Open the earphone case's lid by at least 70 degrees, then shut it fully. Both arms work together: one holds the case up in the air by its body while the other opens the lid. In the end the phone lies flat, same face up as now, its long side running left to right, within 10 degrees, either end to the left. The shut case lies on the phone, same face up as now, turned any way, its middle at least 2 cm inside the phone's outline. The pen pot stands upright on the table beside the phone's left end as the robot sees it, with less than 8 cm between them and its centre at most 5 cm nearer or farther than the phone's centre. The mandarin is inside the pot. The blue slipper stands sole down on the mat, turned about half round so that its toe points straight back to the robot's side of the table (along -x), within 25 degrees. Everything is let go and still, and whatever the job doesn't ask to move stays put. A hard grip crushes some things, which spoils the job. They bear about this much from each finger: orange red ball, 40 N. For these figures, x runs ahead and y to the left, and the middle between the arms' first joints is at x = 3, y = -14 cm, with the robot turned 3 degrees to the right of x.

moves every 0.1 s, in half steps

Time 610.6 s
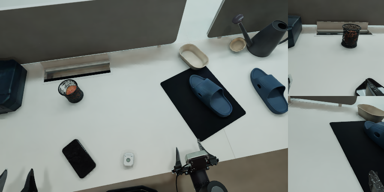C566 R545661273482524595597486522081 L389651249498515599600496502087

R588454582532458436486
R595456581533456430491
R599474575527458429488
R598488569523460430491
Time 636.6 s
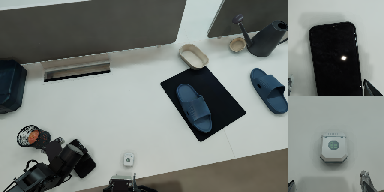C566 R481678243505558581600499494065 L425674258478593529582502557084

L528532487500470498500
L509514495500482500500
L496506498500490502500
L494502497
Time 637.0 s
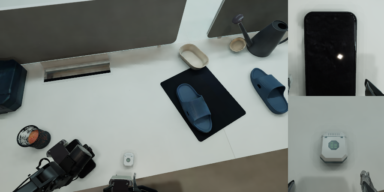C566 R481678243505558581600499494065 L428677257477594527576500566087

L494502497
L492502497
L492502497
L494502499
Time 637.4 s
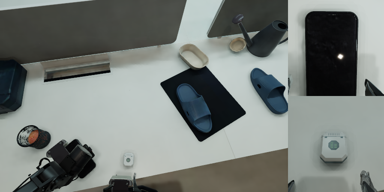C566 R481678243505558581600499494065 L428677257476594526575501566087

L496502499
hold
hold
hold
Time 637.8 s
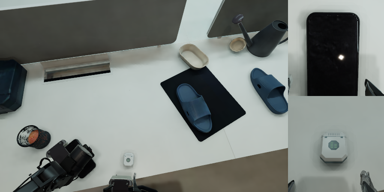C566 R481678243505558581600499494065 L428677257475593526575501566087

hold
L499518506
L498532512
L500536514
L502522512
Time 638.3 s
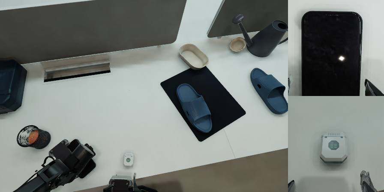C566 R481678243505558581600499494065 L427682258475593526574502567087

L501518508
L497518508
L497518508
L499516508
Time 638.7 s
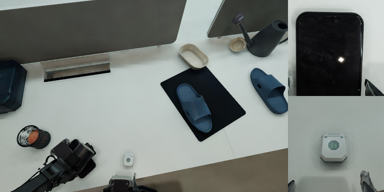C566 R481678243505558581600499494065 L427685259475593526574502567087

L499512504
L499512504
L497514506
L497514506
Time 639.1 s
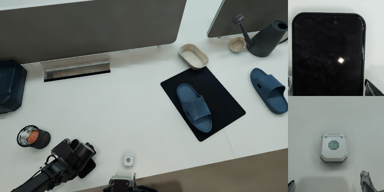C566 R481678243505558581600499494065 L426688260475593526574502567087

L499508504
L504504502
L504502501
hold
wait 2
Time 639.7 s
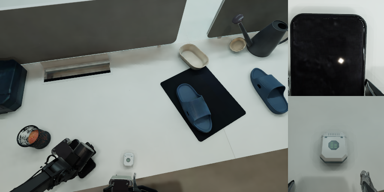C566 R481678243505558581600499494065 L426688260475593526574501567087

L502502500500502500460
L502502500500500500460
L500502500500500500460
L500502500500500500460
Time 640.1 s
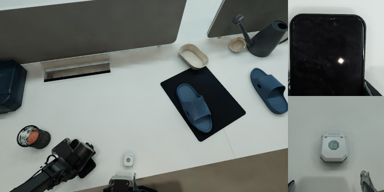C566 R481678243505558581600499494065 L426688261475593526575501567082

L500502500500500500460
L499486508500490500490
L496468516500480500490
L489468535500458500490
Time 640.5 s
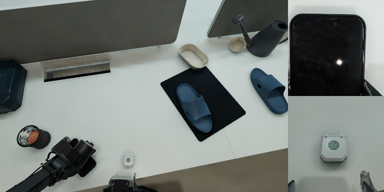C566 R481678243505558581600499494065 L426686263473594523570502572082

L483476550502438500490
L477488554502428502490
L478488550502426502490
L480488550502426502490
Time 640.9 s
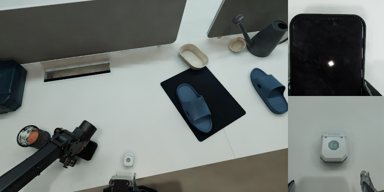C566 R481678243505558581600499494065 L424685274466594511533501594082

L480488548502428502490
L479492538499436504490
L482492530498442504490
L486498518498458504490
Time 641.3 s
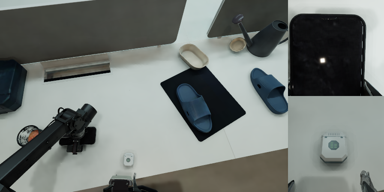C566 R481678243505558581600499494065 L422686284464593498495501600081

L489502509498470504490
L492504499498484504490
L494506497500492502490
L495498495
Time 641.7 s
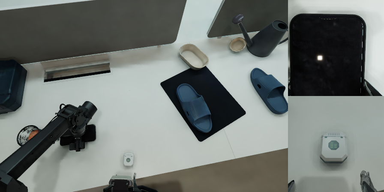C566 R481678243505558581600499494065 L421688285464593494486501599082

L496496498
L498496498
L499496496
L499496496
L498496498
L498498498
